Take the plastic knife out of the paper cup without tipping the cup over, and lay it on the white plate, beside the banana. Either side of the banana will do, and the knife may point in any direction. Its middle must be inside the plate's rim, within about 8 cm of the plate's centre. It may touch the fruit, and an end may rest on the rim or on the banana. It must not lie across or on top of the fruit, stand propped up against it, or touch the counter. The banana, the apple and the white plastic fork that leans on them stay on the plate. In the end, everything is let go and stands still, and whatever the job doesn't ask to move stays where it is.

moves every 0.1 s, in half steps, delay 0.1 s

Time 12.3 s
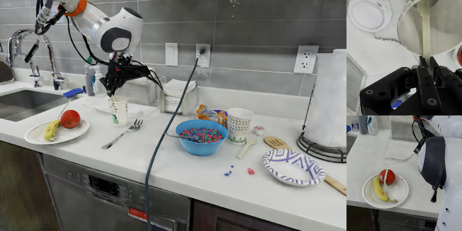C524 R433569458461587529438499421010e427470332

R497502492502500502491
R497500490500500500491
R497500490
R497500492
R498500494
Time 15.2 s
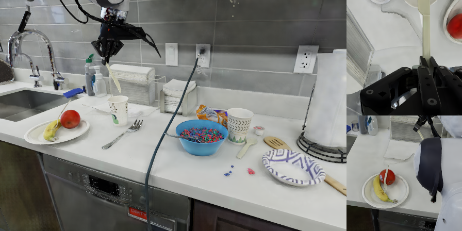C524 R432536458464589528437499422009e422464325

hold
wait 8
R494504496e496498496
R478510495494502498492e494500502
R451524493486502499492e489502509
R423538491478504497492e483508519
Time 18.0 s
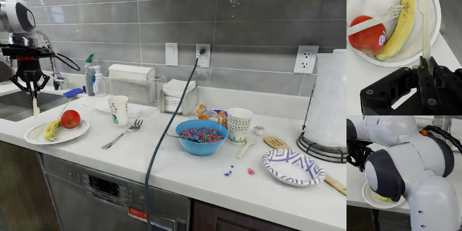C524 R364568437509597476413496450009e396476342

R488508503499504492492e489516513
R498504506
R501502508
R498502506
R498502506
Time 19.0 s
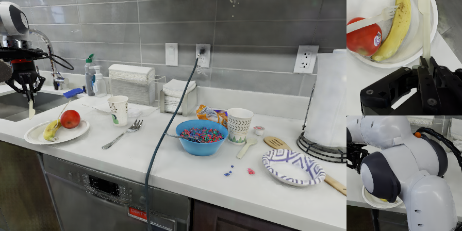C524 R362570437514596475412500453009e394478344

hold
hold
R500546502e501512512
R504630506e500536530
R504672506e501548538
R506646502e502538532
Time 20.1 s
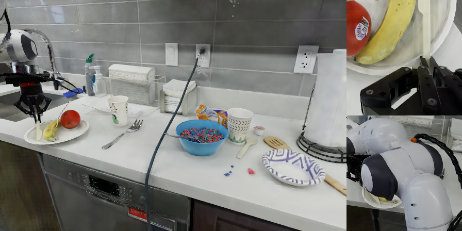C524 R362592438513596474412499452009e394486350

R506500494
R505500492
R503500492
R502500496
hold
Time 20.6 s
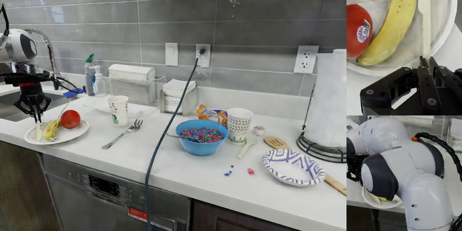C524 R363592437514596475412500452009e394484349

hold
R498500500500500500525
R498500500500500500525
R498500500500500500524
R498500502500500500514
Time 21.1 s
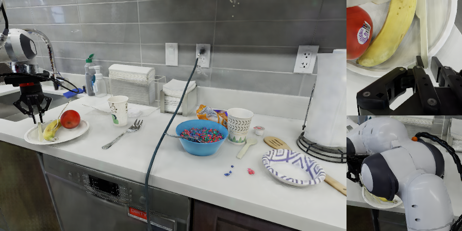C524 R363592437514596475412500452024e394484349

R498478502498500500512
R498456504498500500506
R504414504496500498540
R510378503492500497540
R514354503488500497540
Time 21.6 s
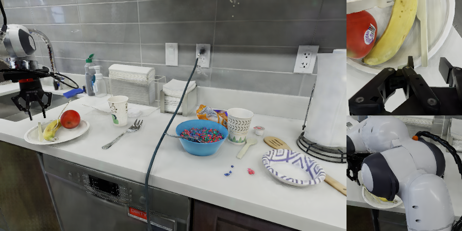C524 R364586437515596475412501453048e394482347

R516346505486500497537
R506394504488498501527
R496444504490498503518
R490486503490496505509
R486504501490496505500
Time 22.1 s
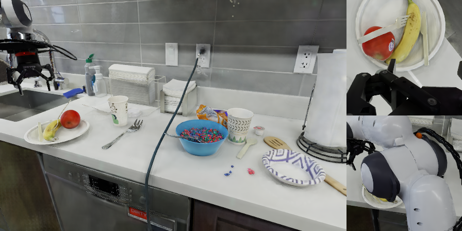C524 R368563438518594472411503454089e394479345

R486508501492496505500
R486506503492496505500
R488502507494498504500
R491496511
R495492510
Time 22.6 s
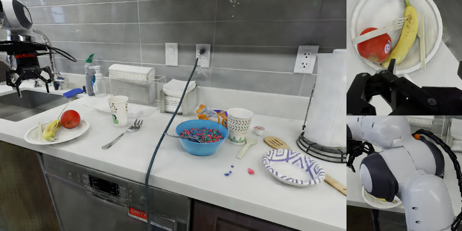C524 R367565437518593469412501452089e393481347

R499490508
R500492504
R500496500
hold
hold
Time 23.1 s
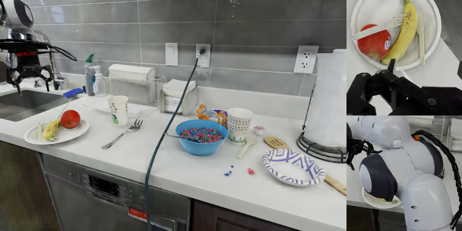C524 R366564438516594469412500453089e393483348

R502502496
R502502498
R502502498
R502502498
hold
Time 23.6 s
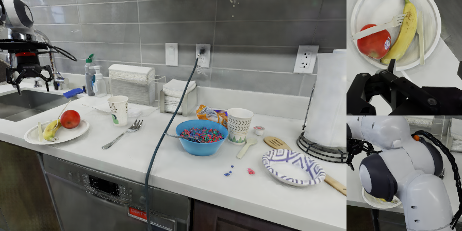C524 R366564438517594469412500453089e393483348

hold
hold
hold
hold
hold
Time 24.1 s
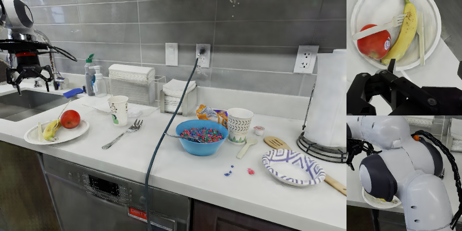C524 R366564438517593469412500453089e393483348

hold
hold
hold
hold
hold
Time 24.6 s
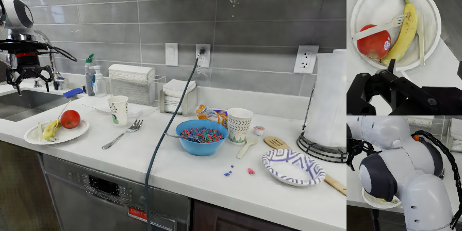C524 R366564438517593468412500452089e393483348

done
